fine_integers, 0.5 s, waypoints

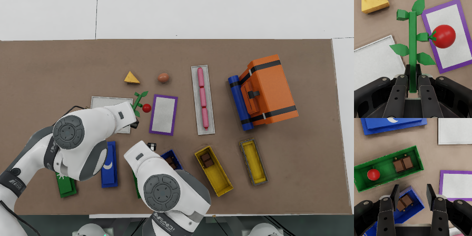R 386 104 160, 8 26 -96, 99 -10 6, 47. L 554 179 138, 24 -12 -96, -44 -90 0, 11. Camera 450 -11 870, 12 1 -99, -1 -100 -1
38617,10389,15972,-22059,-20046,-3594,4718,55364,17930,13789,29763,-6887,4004,1123

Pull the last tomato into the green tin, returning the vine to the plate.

51966,7828,17724,-22517,-15519,-7137,4727,55361,17920,13789,29765,-6858,4003,0
